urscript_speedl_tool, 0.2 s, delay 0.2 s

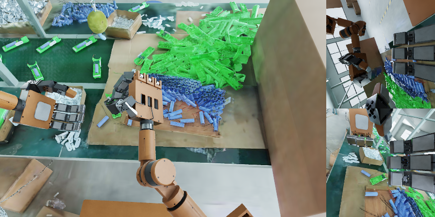R -197 593 444, -83 56 0, -36 -53 -77, 25, tips -134 -57 127, -127 -89 122, -101 -113 122, -79 -138 109. L -341 620 453, 95 -30 -10, 22 85 -48, 45, tips -136 59 129, -140 112 128, -115 138 127, -90 162 116. Camera 884, -2 83 56, 100 3 0

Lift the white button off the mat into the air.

speedl(in_tool([-0.075, 0.033, 0.098, -0.26, -0.13, -0.21]), a=5) # right
rq_move(200) # right
set_thumb([0.000, 0.000, 0.000]) # right
set_index([0.000, 0.000, 0.000]) # right
set_middle([0.000, 0.000, 0.000]) # right
set_ring([0.000, 0.000, 0.000]) # right
speedl(in_tool([-0.003, 0.003, 0.150, 0.02, -0.04, -0.03]), a=5) # left
rq_move(161) # left
set_thumb([0.000, 0.000, 0.000]) # left
set_index([0.000, 0.000, 0.000]) # left
set_middle([0.000, 0.000, 0.000]) # left
set_ring([0.000, 0.000, 0.000]) # left
